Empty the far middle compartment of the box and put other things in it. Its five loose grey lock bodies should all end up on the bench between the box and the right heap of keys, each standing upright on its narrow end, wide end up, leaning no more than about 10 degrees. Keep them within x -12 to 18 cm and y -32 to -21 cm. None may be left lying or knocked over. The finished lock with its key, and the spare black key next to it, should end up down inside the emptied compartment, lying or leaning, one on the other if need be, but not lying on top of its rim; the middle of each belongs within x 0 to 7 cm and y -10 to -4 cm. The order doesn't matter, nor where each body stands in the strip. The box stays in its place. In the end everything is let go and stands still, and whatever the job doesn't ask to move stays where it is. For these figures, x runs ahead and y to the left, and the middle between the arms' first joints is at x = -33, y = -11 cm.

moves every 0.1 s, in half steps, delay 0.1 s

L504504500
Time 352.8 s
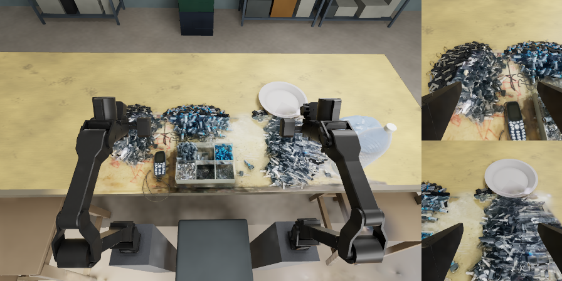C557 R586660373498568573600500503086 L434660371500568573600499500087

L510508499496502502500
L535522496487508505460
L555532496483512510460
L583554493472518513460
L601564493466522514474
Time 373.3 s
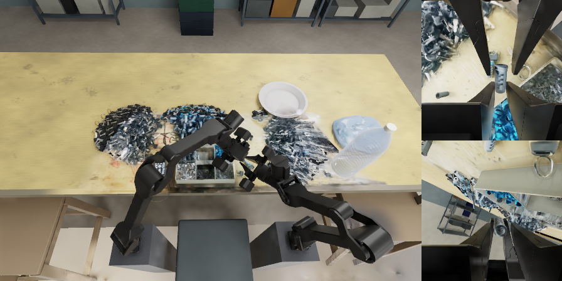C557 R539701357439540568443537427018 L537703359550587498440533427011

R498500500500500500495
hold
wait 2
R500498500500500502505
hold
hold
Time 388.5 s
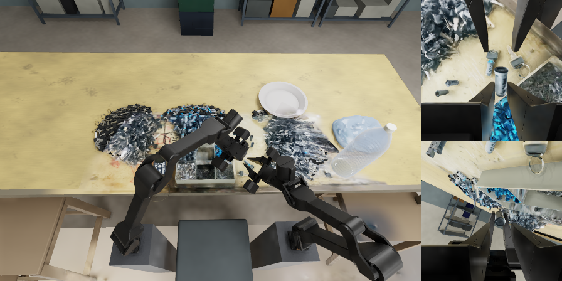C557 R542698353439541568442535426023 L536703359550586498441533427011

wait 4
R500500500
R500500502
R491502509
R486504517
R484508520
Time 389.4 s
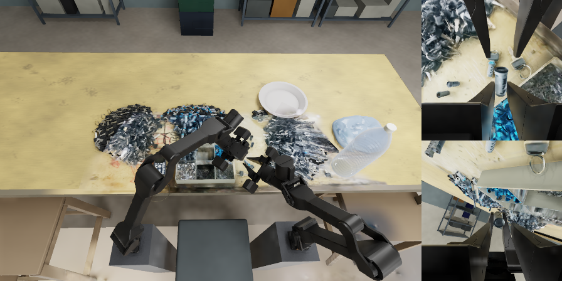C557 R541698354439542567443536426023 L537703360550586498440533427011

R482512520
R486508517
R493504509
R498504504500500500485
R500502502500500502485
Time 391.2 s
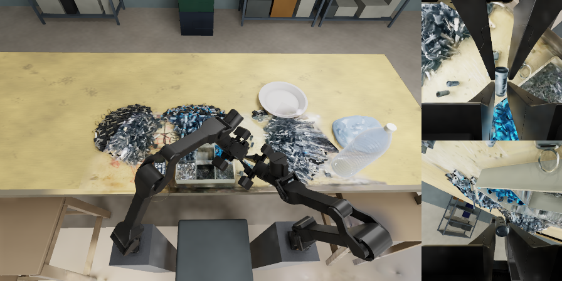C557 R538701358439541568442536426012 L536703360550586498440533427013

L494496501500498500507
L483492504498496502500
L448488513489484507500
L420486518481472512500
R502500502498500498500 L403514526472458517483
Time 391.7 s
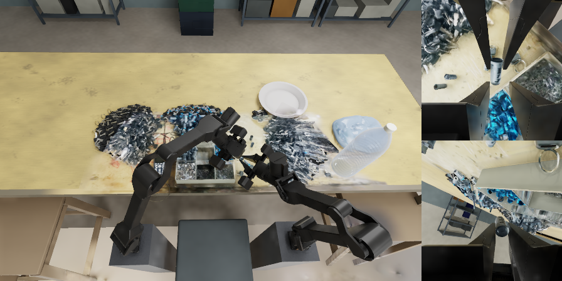C557 R537701358439541568442536426012 L530701361548588497445528422022

R504502504496500496500 L400544530470450521483
R508508523488496479500 L409564526469446523495
R512512541478494465500 L419566523472448521506
R518518560465488448500 L442548516480462516505
R523524571456484439500 L461530512489476511505
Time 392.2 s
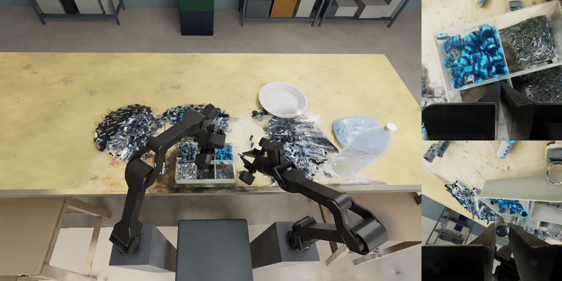C557 R539703364446559560451535420012 L509711367535594493480500402000

R526524575453480437500 L481514506495490506505
R528524575448478438500 L492506501498496502505
R528524575448478440500 L496502500500498502505
R526522573448476444500 L498500500500498500505
R522520557456480457500 L500500500500500500505
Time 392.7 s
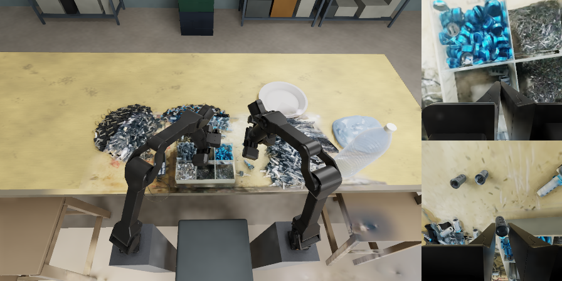C557 R545709383480596518483514403012 L505714368532595492488496401000

R518518542465484468500 L498500500500500500505
R510522523482492484500 L500500500500500500505
R507528509493498493500 L498502500500500500505
R502536502 L502498500502500500505
R502538500 L500500500500500500505
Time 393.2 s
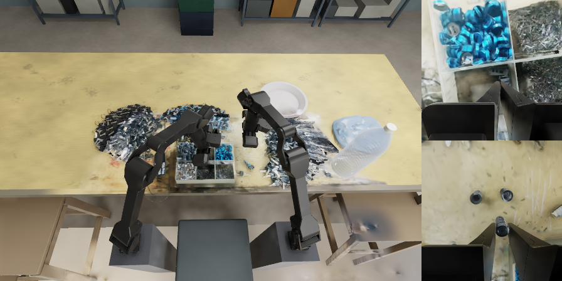C557 R548715390498600496493496400012 L505714368532594492488496401000

R502534500 L500500500500500500505
R502526500 L498500502500500500505
R500518500 L500500500500500500505
R500508500 L500502500500500500505
R502504498 L500500500500500500505
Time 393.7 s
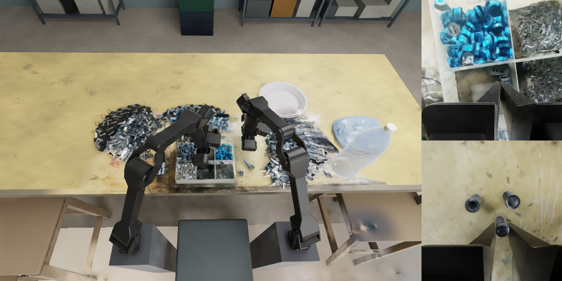C557 R548721390498600497493497400012 L505714368532595493488496401001

R502504498 L500500498500500500505
R500506498 L500500500500500500505
R502504498 L500500500500500500505
R502504498 L500498502500500500505
R502506498 L500500500500500500505
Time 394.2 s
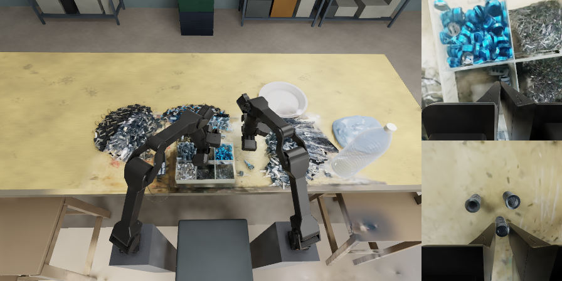C557 R548721390498600497493497400012 L505714368532595493488496401000

R502504498 L500500500500500500505
R502504498 L500502500500500500505
R502506498 L500500500500500500505
R500506498 L500500498500500500505
R502504498 L500500500500500500505
R502504498 L500498500500500500505
R502506498 L502498500500500500505
R502506498 L500500500500500500505
R502506498 L500502500500500500505
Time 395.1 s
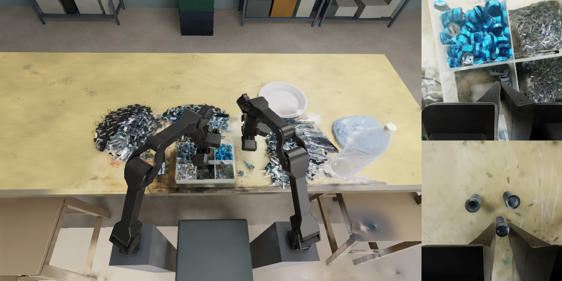C557 R548721390498600497493497400012 L505714368532595493488496401000

R502504500500500500514 L502504500500498504505
R502506498498500500512 L504506500499494508505
R500504498498500500507 L508518501499494506505
R500496500 L512530501502496502505
R500480502 L512536499500498500505
R500464502 L510536499500500500505
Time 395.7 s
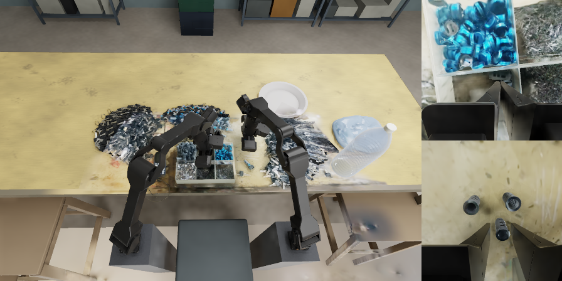C557 R548722390498600497493496400023 L507718368529596494491496400001

R500452498504500502500 L508524499500500500505
R501450492 L504514500500500500505
R495458469520508518500 L500506500500500500505
R489466449537516534500 L500504498500500502505
R486474424549522550500 L500504502498500502505
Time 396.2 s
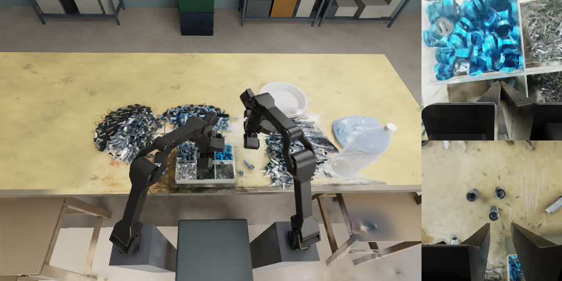C557 R548711386491599505490504401023 L508722368529596494491497400001

R488480442536516538500 L500504504500500500505
R487478434539518544500 L499502506500500500505
R491484451527512531500 L502504504500500500505
R489478432537516548500 L501504512500500500505
R486464410551518566500 L500504520498500502505
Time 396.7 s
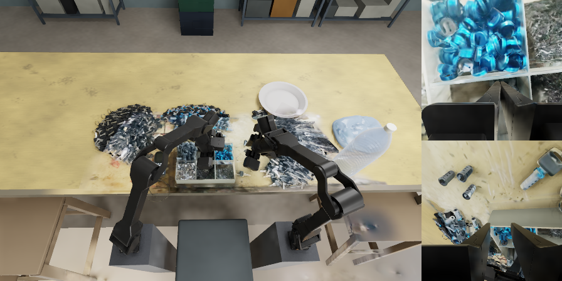C557 R545705371461583541468529410023 L508722369529596494491497400001

R486472406549518570500 L501502524498500502505
R486470422540512559500 L501502524500500500505
R495478457524506535500 L500504520500500500505
R498494480510504517500 L498504516500500500505
R500496496 L499504508500500500505
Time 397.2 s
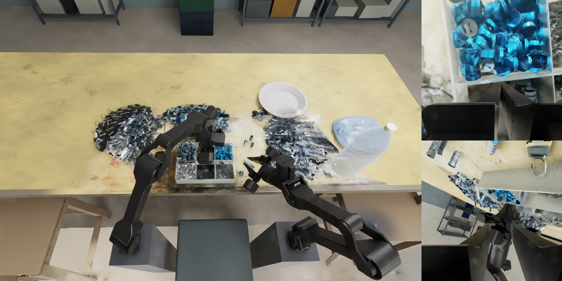C557 R542699354439542567443536426023 L509722374529596494491497400000

L500504502500500502505
L494494499500496502505
L488482497500492504505
L483482492502484504538
L481486490503478506538
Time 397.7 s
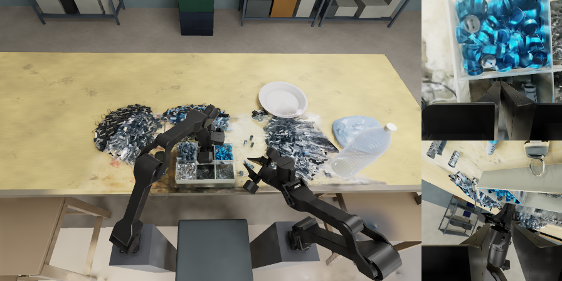C557 R542699354439541568442536427023 L507720374527596495494496400008

L487494495502484504523
L494498497
hold
hold
hold
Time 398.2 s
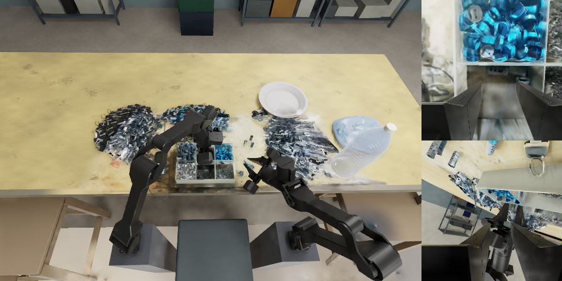C557 R542699354439541568442536427023 L505719373525597498503497400038

hold
L506502501502502502500
L512502503
L516508504502502504500
L516516502501502506500
L510522503
L508522501
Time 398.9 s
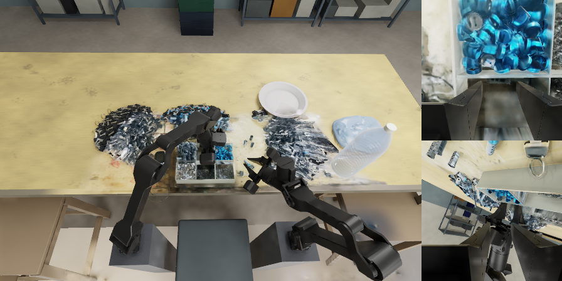C557 R542699354439541568442536427023 L508721373522598499501499400038

L504518500
L502510500
L500504500500500500485
L500504500500498500485
L500502500500500500495
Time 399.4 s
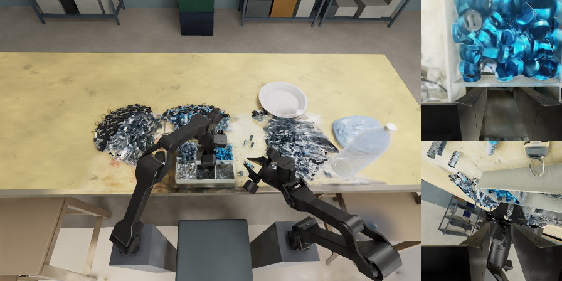C557 R542699354439541568442536427023 L509724374522598500501499400028

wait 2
L500502500500500500506
L496498500500496502500
L492494499500496504500
L480494498499488512500
L472496499498482518500
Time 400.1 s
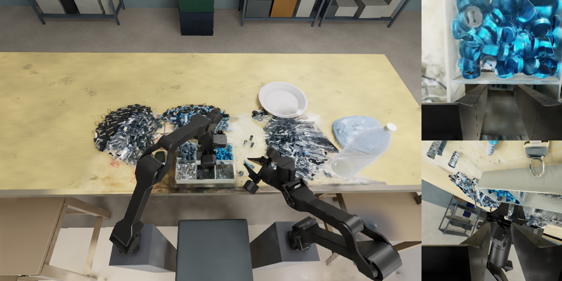C557 R542699354439541568442536427023 L508724373520598500504499400028

L468500501498480518500
L470506501498482516500
L482504498499490510500
L492502499499494506500
L496502500500498502514
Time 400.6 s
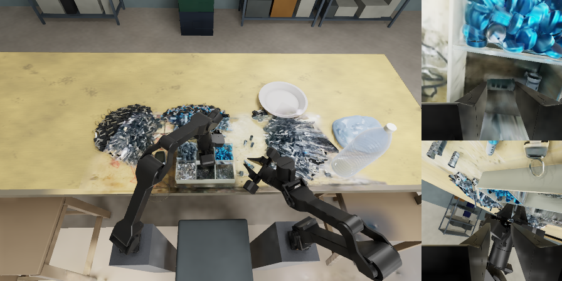C557 R542699354439541568442536427023 L502724373507600500517499401028

L498500500500500500509
hold
hold
L500490500
L500480500
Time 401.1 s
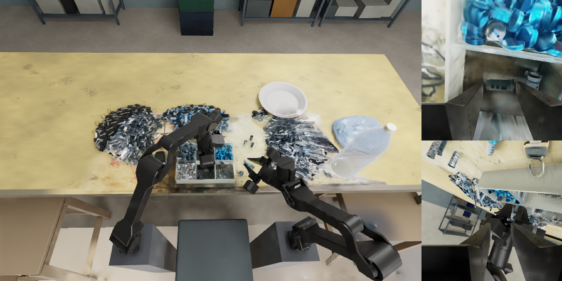C557 R542699354439541568442536427023 L501724373506600500517499401037

L500476502502514502500
L500478502504528504500
L500488504503562506500
L502496504505588509500
L502498504505602511485
